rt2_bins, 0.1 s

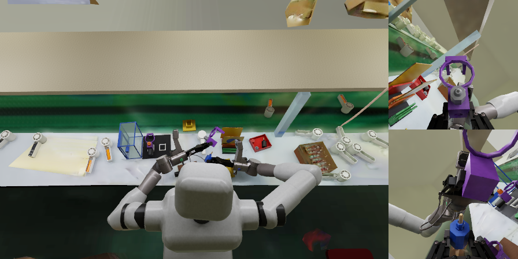R 321 -54 160, 7 97 23, 70 12 -70, 28. L 397 -62 209, 39 -91 11, -54 -14 83, 30. Camera -139 25 1234, 52 -1 -85, -1 -100 0

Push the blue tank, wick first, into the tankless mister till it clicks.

0 127 130 128 131 140 123 255 128 128 128 128 128 128 255
